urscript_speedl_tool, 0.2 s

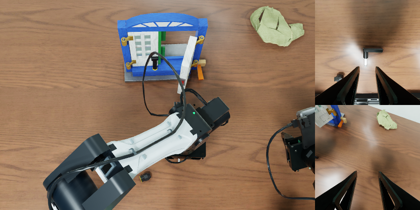R 331 765 205, -9 72 68, 96 -12 25, 45. L 65 851 183, 1 100 1, 100 -1 -5, 33. Camera 901, 0 94 34, 100 0 0

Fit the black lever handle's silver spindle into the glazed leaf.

speedl(in_tool([0.000, 0.000, 0.000, 0.00, 0.00, 0.00]), a=5) # right
rq_move(126) # right
speedl(in_tool([0.002, 0.003, 0.020, 0.00, 0.00, 0.00]), a=5) # left
rq_move(160) # left
